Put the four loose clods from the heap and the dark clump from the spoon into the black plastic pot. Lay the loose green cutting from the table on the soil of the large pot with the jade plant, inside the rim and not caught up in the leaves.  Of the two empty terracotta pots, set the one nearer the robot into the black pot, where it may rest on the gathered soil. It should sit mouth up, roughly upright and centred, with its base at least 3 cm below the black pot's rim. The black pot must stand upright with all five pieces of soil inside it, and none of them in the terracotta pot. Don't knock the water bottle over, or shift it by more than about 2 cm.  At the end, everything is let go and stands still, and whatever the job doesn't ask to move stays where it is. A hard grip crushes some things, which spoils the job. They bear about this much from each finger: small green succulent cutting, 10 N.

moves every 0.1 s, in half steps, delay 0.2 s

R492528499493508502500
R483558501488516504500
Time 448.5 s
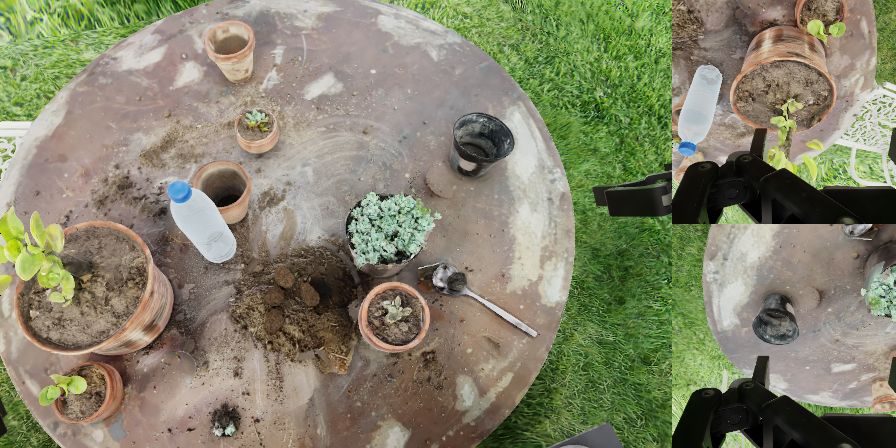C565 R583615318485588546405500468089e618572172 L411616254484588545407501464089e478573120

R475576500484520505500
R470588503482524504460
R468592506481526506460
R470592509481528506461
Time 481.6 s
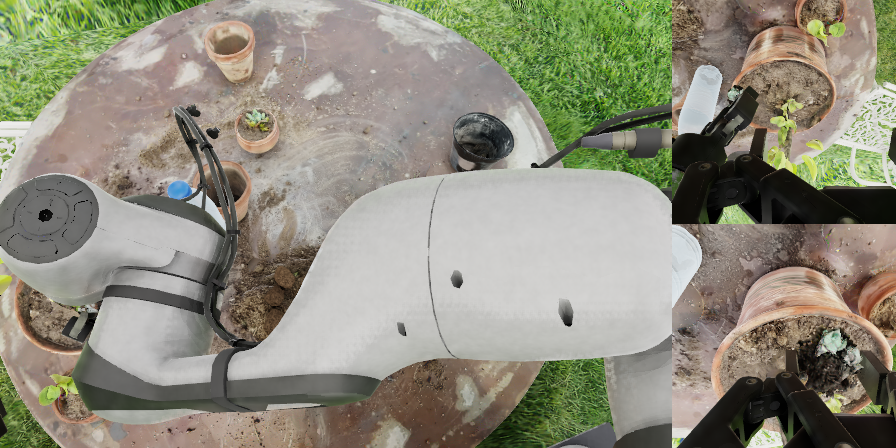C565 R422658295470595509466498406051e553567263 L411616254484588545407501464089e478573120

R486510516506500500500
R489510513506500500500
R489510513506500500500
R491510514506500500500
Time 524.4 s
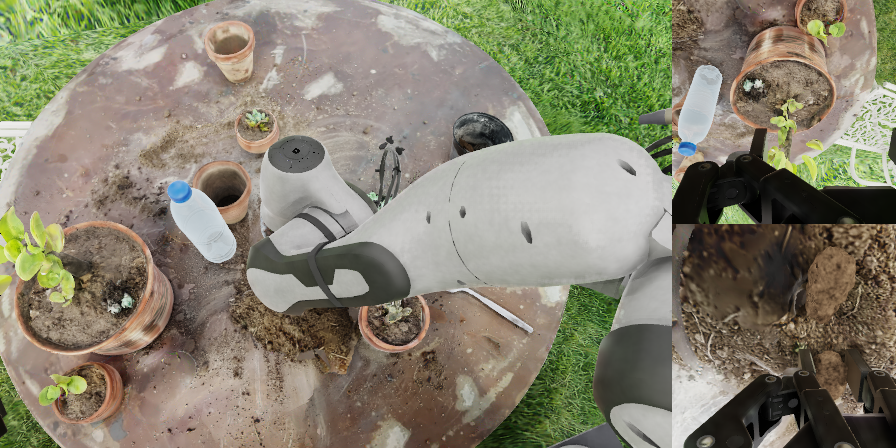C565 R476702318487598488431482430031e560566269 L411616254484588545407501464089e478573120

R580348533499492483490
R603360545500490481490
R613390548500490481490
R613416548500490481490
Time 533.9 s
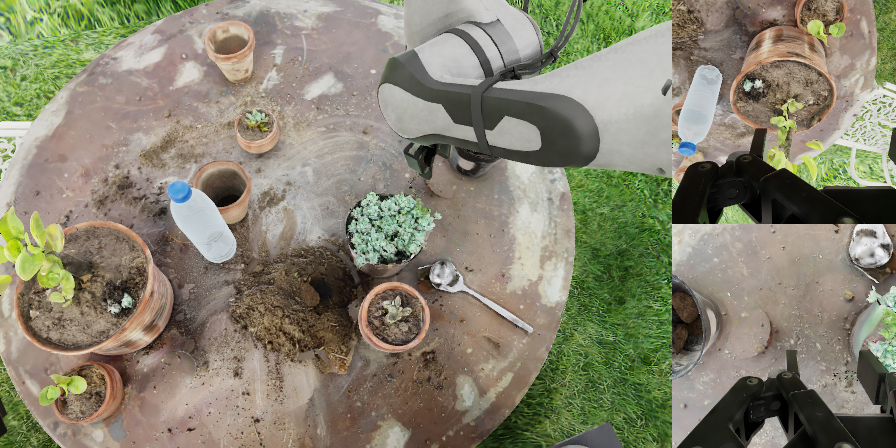C565 R539667354515598489435501424050e581554264 L411616254484588545407501464089e478573120

R424484418503514511500
R424486418503516511500
R424488418503516509500
R424492418503514509500
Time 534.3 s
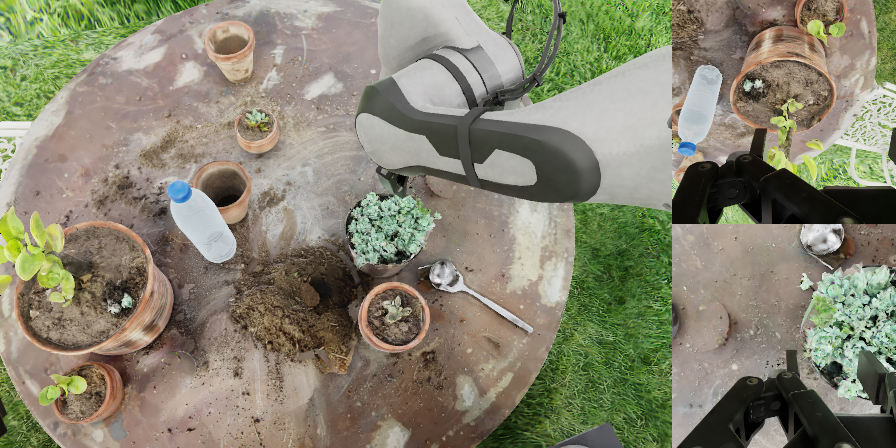C565 R529667345511599490432500427050e581552260 L411616254484588545407501464089e478573120

R423494420503514509500
R425498421503514511500
R427500421503514511500
R429502422503514511500
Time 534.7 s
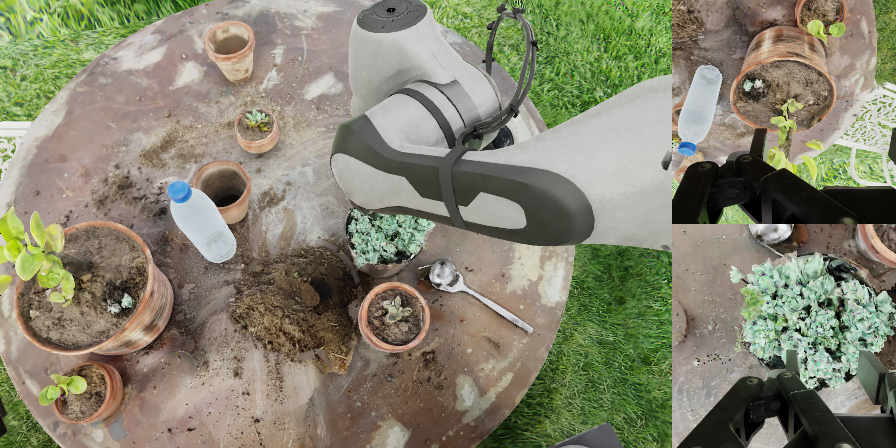C565 R517667335506599491428499431050e580551255 L411616254484588545407501464089e478573120

R429506422503514509500
R429512422501514509500
R428514424501514509500
R431526427501514511500
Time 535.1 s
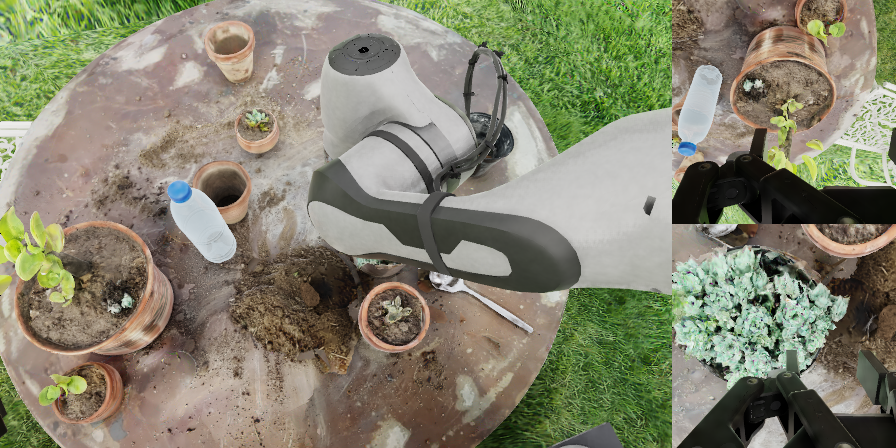C565 R505670325501600494424497435050e579550252 L411616254484588545407501464089e478573120

R434534432501514511500
R440540438499514508500
R454534453498512506500
R465538465498510506500
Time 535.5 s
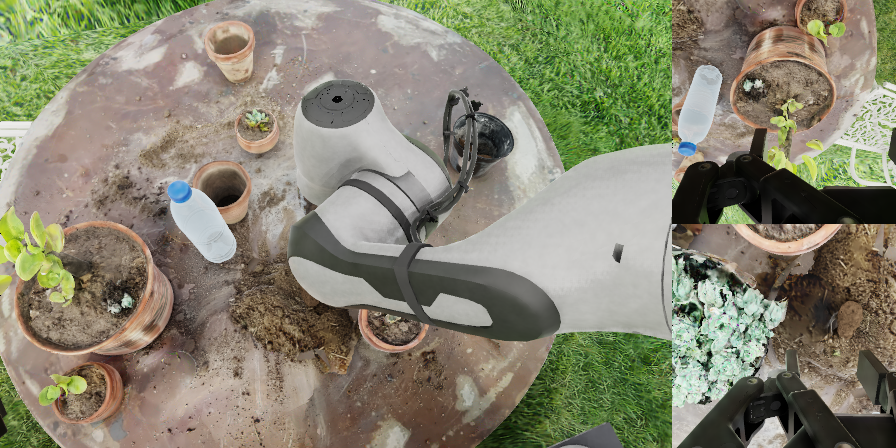C565 R496673316497600495421495438050e577550251 L411616254484588545407501464089e478573120

R472538476496508505500
R477538480497506503500
R479534480497506503500
R479528480497506503500
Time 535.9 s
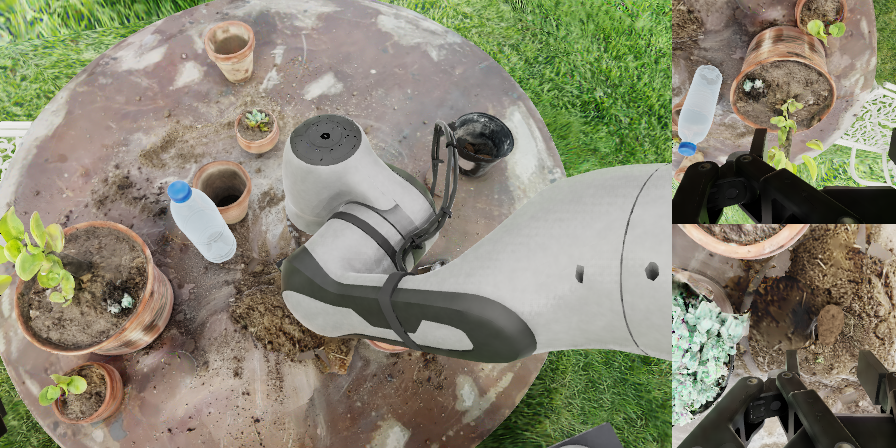C565 R492679312495600496420494441050e575551252 L411616254484588545407501464089e478573120

R481522481497506501500
R482518484
R484516484
R484516486
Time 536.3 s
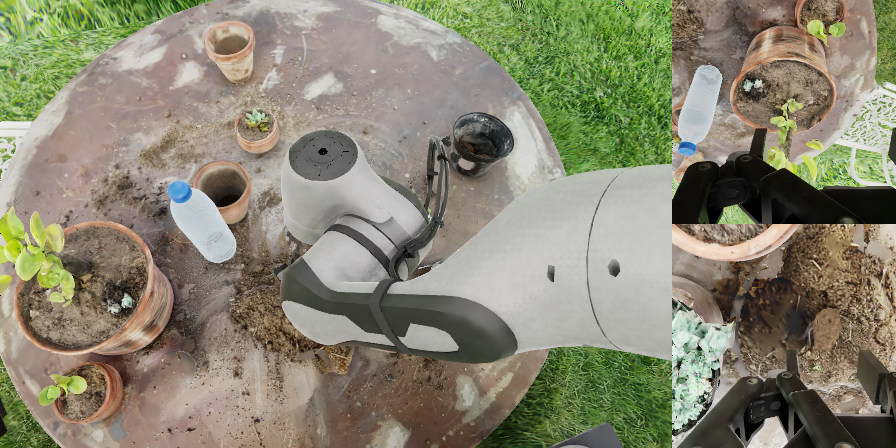C565 R491684311494600496419493442050e573553254 L411616254484588545407501464089e478573120

R487514487
R489510490
R490506491
R490502491
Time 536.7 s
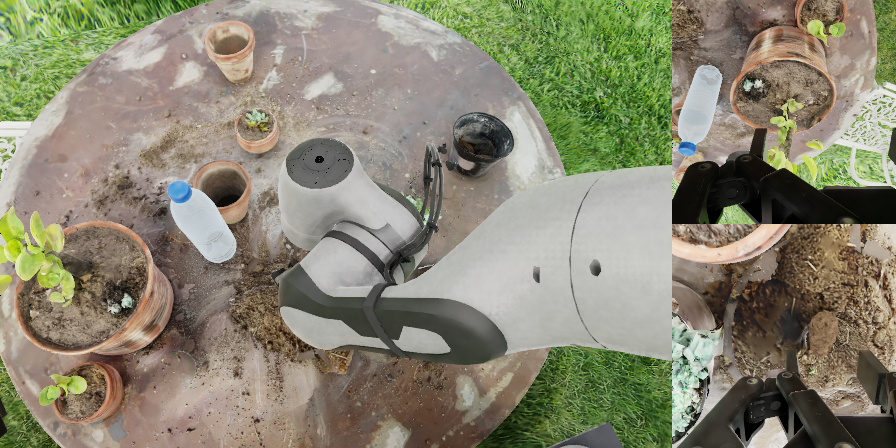C565 R490686310494600496419492442050e572553255 L411616254484588545407501464089e478573120

R490500491
R490500491
R492500491
R492500493
